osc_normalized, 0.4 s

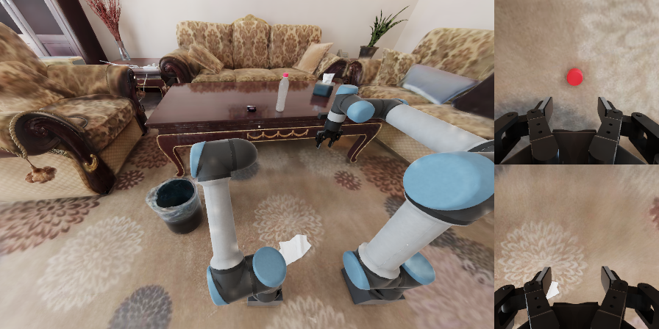R 540 -104 475, 0 0 -100, 17 -99 0, 60. L 668 528 116, 17 -3 -99, 18 98 0, 55. Camera -164 341 970, 74 -2 -67, -1 -100 2

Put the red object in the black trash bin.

[0.000, 0.000, 0.000, 0.000, 0.000, 0.000, -0.41, -0.002, -0.008, -0.338, 0.000, 0.000, 0.000, -0.30]
